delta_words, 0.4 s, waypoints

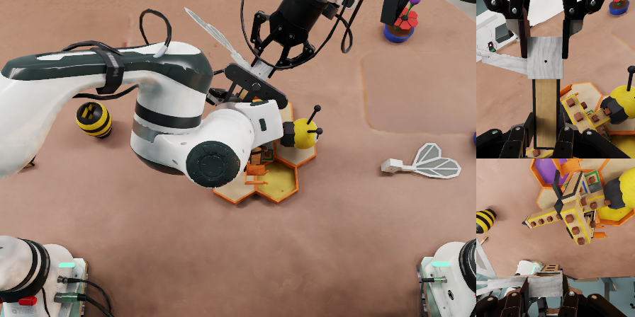R 43 683 466, -49 77 -42, 83 27 -48, 39. L -3 734 411, 13 73 67, 85 27 -46, 31. Camera 1042, -1 93 36, 100 2 0

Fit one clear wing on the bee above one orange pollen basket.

R left 7 down 9 near 11 tipnear 1 tipleft 1 close 39 L right 1 up 1 away 1 tipaway 0 close 31
